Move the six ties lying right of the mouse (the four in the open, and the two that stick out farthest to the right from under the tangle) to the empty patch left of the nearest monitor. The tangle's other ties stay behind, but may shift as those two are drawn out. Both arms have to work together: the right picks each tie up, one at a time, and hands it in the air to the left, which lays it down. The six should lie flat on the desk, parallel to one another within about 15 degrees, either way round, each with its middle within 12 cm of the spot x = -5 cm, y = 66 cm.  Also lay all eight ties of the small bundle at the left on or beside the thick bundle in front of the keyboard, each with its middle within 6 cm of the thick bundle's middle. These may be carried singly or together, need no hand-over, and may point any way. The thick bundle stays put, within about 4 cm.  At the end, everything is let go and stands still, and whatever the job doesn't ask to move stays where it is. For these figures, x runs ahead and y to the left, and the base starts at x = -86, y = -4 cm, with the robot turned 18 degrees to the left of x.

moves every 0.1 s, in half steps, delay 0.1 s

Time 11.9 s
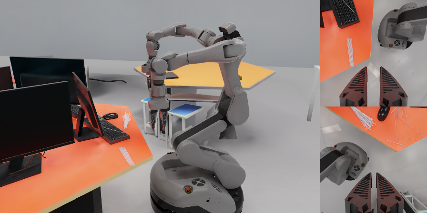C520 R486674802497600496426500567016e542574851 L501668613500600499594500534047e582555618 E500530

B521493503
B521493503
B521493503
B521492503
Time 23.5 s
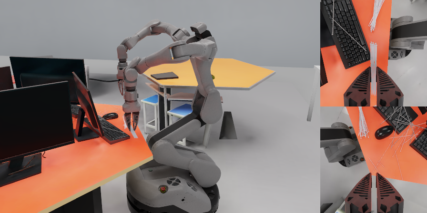C520 R433681801501600491400501500016e497569854 L460689666500600500596500529019e522559634 E500530

R489516501498462501500 L454502624499510498500e425528572
R494524505498462499500 L454506622499510498500
R498526506499460498500e491518495 L451502625498512499500
R500532508499460498500e489520495 L452500630501512498500
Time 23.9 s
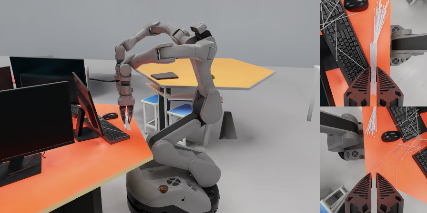C520 R430684801503599490404500472016e496570853 L450689690500600499597500523019e508563650 E500530

R499536504497462497500 L452498632501510498500
R501548504499470498500 L454506624500510500500
R501560504499478498500 L456516616500510500500
R503560503499488498500 L470534581500508500500
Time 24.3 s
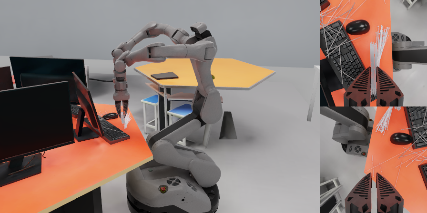C520 R429692801505599488412499452016e493573851 L440690713501600499598499519019e499566670 E500530

R505554504501492498500 L483546553500506500500
R504544501 L494548527
R504536501 L497546518
R504528501 L497542512
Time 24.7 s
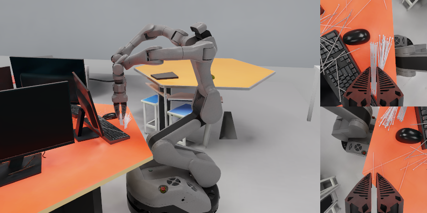C520 R429700802506599489414500450016e490575849 L438699721502600500598499517019e497573680 E500530

R502524499 L497538512
R502514499e500514500 L496522507
R502508499e503512503 L497508503
R508508502 L494500500
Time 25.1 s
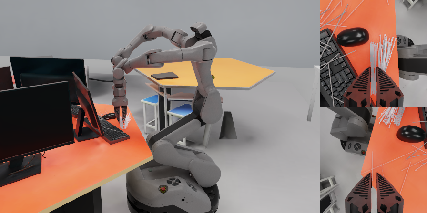C520 R429703802506599488414499449016e489577849 L438704722502600500598498517019e496576682 E500530

R508506502 L494500498
R504504501 L496500499
R504502501 L496500499
hold
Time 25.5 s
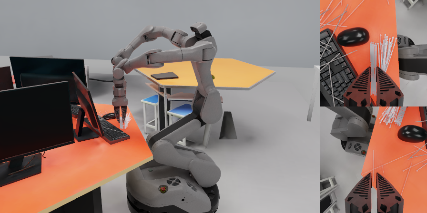C520 R429703802506599488414500449016e490578849 L438704722501600500599499517019e496576683 E500530

hold
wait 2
R499504502500500500494 L496504499
R499506504500500500494 L492508500
R497506503 L496508501
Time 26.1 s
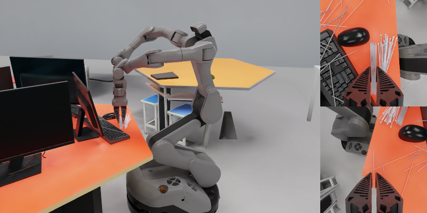C520 R430704802507599489414500449010e490578849 L437704722500600499599500516019e496577683 E500530

R496504501 L502508501
R497504497 L502504501500500500507
R497504497 L500502500500500500507
R497502497 L502498501500500500505
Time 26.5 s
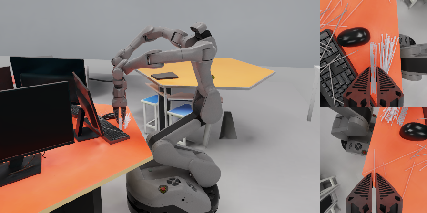C520 R430705803507599489414500449010e489578849 L437705722500600499599500516024e496577683 E500530

R497502497 L501496498
R495502496 L501490498
R495502496 L499482498
R497502497 L500480500
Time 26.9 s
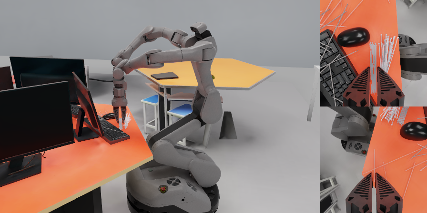C520 R430705803507599489414500449010e489579849 L437704722500600499599500515025e496576683 E500530

R497502497 L501480502
R497504497 L501486502
R497504497 L503492503
R500500500 L500500500500500500500
